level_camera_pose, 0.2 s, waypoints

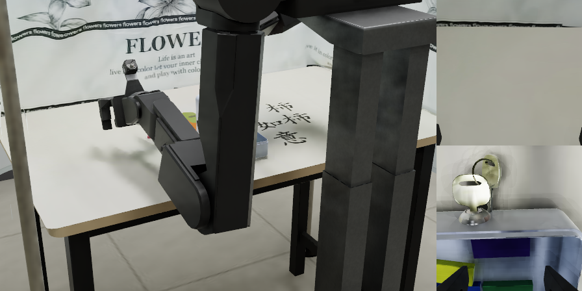R 24 562 1281, 0 100 -1, -91 -1 -41, 54. L -215 524 1368, -46 35 81, 87 2 49, 99. Camera 601, 0 41 91, 100 0 0
R506641570500600499409499459054 L446631592454535581587502549099

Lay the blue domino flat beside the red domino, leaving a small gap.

R508641571496599510409500459054
